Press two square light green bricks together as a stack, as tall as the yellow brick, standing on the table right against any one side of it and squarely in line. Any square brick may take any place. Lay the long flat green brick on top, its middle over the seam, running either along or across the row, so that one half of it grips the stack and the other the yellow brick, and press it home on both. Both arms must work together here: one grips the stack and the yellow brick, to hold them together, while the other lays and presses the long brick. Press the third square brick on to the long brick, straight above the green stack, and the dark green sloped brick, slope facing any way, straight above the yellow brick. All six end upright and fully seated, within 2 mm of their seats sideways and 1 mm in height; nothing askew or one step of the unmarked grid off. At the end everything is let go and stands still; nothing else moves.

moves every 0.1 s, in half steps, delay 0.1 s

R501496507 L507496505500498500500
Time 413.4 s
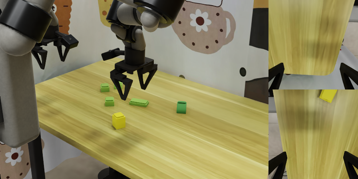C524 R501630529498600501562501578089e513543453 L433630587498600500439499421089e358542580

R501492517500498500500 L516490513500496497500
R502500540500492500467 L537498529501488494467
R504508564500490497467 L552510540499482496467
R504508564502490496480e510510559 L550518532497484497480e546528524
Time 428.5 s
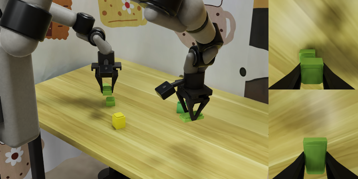C524 R542643518499600500460500592030e514541457 L479655586501599487400500495031e396565586

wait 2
L503506500
L507510502
L507514502
L506516501
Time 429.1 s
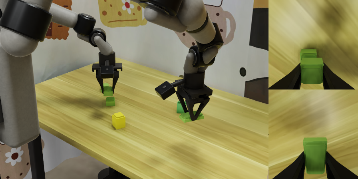C524 R542643518499600500460500592030e514541457 L479656586501599487400500495031e397566586

L506516501
L506518501
L506512501
L504508499
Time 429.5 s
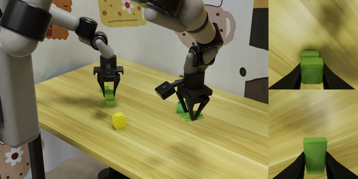C524 R542643518499600500460500592030e514541457 L480660587500599487400500495031e399568585

L504504499
L503504500
L500504500
L500506500
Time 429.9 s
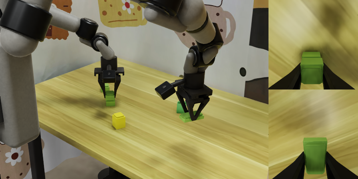C524 R542643518499600500460500592030e514541457 L481661587501599487400500495031e400569585

L500508500
L499510498
L495512497498498501490
L493514498
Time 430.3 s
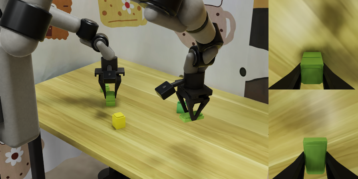C524 R542643518499600500460500592030e514541457 L481661587501599487400500495031e400569585

L490514498497498503490
L490514498
L489514496
L489514496
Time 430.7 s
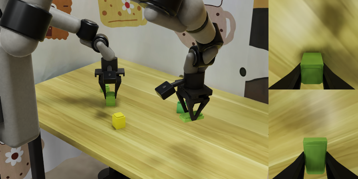C524 R542643518499600500460500592030e514541457 L481662587501599486400500495031e400570585

L489514496
L489512496
L489514496
L489514496
L489514496
L489512496
L495496497500500503490
L503480497500502500490
L508468488500512500490
L512462483500520500490
L518470472502530499490
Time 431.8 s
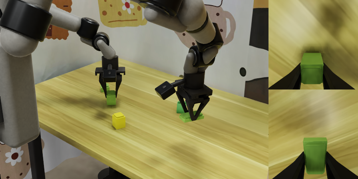C524 R542643518499600500460500592030e514541457 L482659585501599486400501500031e401569585

L522482464500536500490
L524488457501540502490
L523488462501538502490
L523486465503538500490
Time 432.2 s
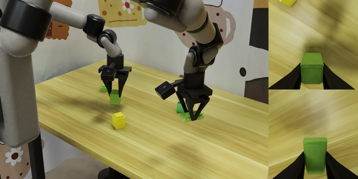C524 R542643518499600500460500592030e514541457 L486656579498599485402501521031e404568585

L523486465503538500490
L525484464503538500490
L525484464501538502490
L526484463500538500490
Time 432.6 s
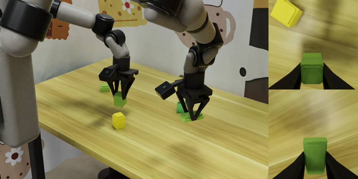C524 R542643518499600500460500592030e514541457 L490654570493599487413501549031e412568582

L528484464502538499490
L528484464502538499490
L528484464503538500490
L528484464503538500490
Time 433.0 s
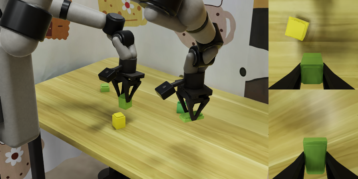C524 R542643518499600500460500592030e514541457 L494652562490599489429501571031e420568579

L526482463502538499490
L518486478502522499490
L516492482502518499490
L514498486503520500490
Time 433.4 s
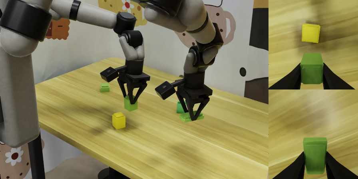C524 R542643518499600500460500592030e514541457 L498650556489599491445502583031e427568575

L513498487503516500490
L513498484499510498490
L506506492500508500490
L499514496
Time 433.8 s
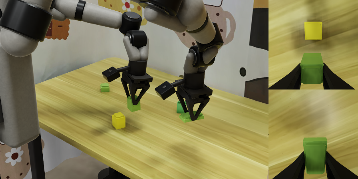C524 R542643518499600500460500592030e514541457 L500649554488599495455499589031e432568571

L498516494
L499512493
L499512496
L497512497
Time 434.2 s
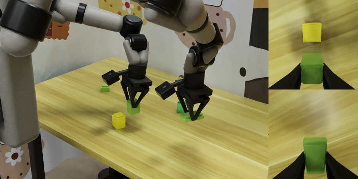C524 R542643518499600500460500592030e514541457 L500652554487599495456499590031e433569570

L497512497
L499510496
L500506497
hold
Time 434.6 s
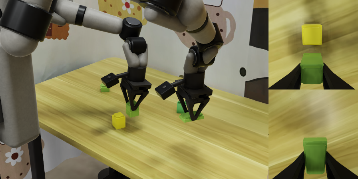C524 R542643518499600500460500592030e514541457 L499654554487599495456499590031e432571570

hold
hold
L490504498499496498490
L481510495499494498490
L479518497498494501490
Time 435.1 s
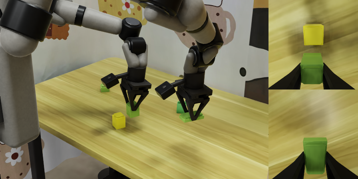C524 R542643518499600500460500592030e514541457 L499654553488599495456499590031e432571571

L486520501
L494518499
L496518498
L497518497
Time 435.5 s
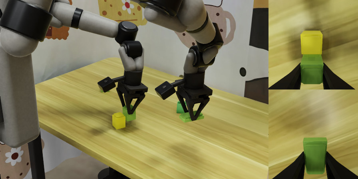C524 R542643518499600500460500592030e514541457 L497657553488599494454500589031e429573572

L498516494
L497514497
L497512497
L499508498500498500521
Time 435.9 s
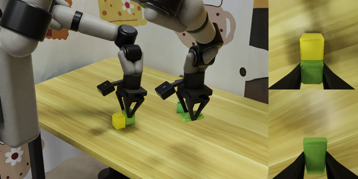C524 R542643518499600500460500592030e514541457 L496660552488599494454500589031e429574571

L500506500500498500521
L500504500502500499519
hold
hold
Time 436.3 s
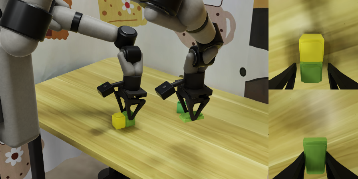C524 R542643518499600500460500592030e514541457 L496661552488599494454500589049e429575571

hold
hold
L500488500
L500474500498498501500
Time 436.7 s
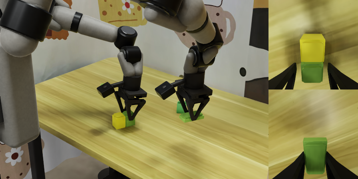C524 R542643518499600500460500592030e514541457 L496661552488599494454500589049e429574571

L498464501493492504505
L499458511491486505505
L497474515484478506500
L497486515479472507500
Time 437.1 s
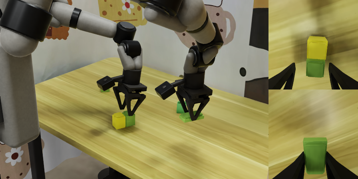C524 R542643518499600500460500592030e514541457 L495655550486598485448506585053e428572573

L493498514476470509500
L490502510475470510500
L492502506472470510500
L491502505472470510500
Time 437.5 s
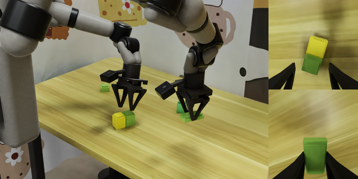C524 R542643518499600500460500592030e514541457 L495654552486593466431516570053e427573574

L491500505474472509500
L491500505474472509500
L491502508474470509500
L491502508474470509500
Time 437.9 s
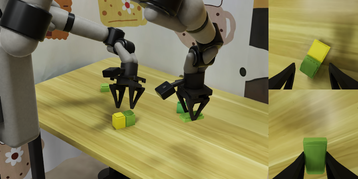C524 R542643518499600500460500592030e514541457 L494653553490584446417523551053e425576574

R493494504 L489504509474470509500
R486488509 L491502508472470510500
R463484521 L491502508475472510500
R444488526499498498490 L492502506476474509500
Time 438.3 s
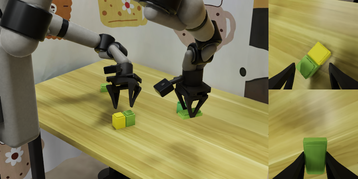C524 R540641520499600501460499592030e514540457 L493653554499571430408526528053e421579575

R448494519 L494500505484482506500
R454498523 L495500507487482506500
R449502526497500500490 L497500505484482506500
R427504531 L495500504481482505500
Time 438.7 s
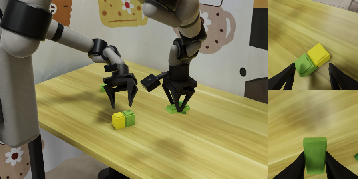C524 R533639524500600501460499591030e513538457 L492654555505564423404524513053e418582576

R426502536498496501490 L495502504479480507500
R430502535 L492502506481480508500
R431502533499496498490 L494500508482480507500
R429502533 L494500505482480507500e483504504
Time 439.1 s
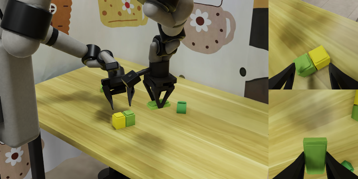C524 R519640531499600500458499591030e513539459 L492654555514553416402521497053e415585576

R429502533498496501490 L495500504482480507500
R429502533 L497500505484480506500
R429504533498496501490 L496498511481478505500
R429504530 L494500505481480505500
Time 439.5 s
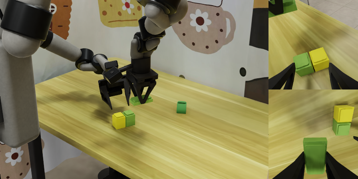C524 R506640538500600501457499590030e514541463 L491654556523543413403515482053e411586577

R436504527 L494502502484482506500
R459506513 L497502503490488503500
R465506508 L498500504485484504500
R467506507497498500490 L498500504479478507500
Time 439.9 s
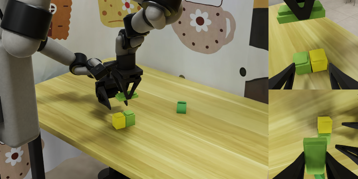C524 R495639544500600502455499589031e515544468 L490654557533534412406509468053e406588577

R467506504 L494504505484484506500
R479506499 L493514504491490505500
R495506494 L498516501493492504500
R498508491 L503514503493490501500
